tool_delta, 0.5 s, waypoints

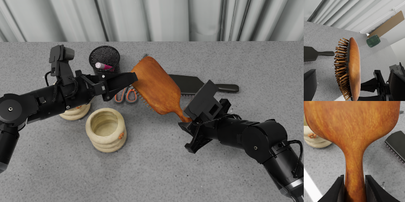R 80 675 313, -55 71 43, 62 -1 79, 24. L -76 557 357, 82 28 49, 52 -73 -44, 82. Camera 861, -1 88 48, 100 1 0

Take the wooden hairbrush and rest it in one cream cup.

R522503489498511502476 L500519492496502502499
